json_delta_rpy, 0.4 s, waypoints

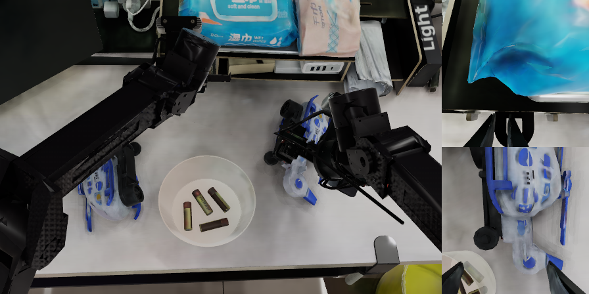R 345 -191 94, 37 25 -89, -33 -86 -38, 76. L 542 7 83, 72 -3 -70, -4 -100 0, 13. Camera -5 -2 849, 45 -6 -89, -4 -100 5

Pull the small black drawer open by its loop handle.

{"right": {"position": {"x": -0.3, "y": 0.4, "z": 0.2}, "rotation": {"roll": 0.0, "pitch": 0.1, "yaw": 0.0}}, "left": {"position": {"x": -31.1, "y": 3.9, "z": -14.7}, "rotation": {"roll": 0.6, "pitch": 1.6, "yaw": -0.7}, "grip": 0.00}}
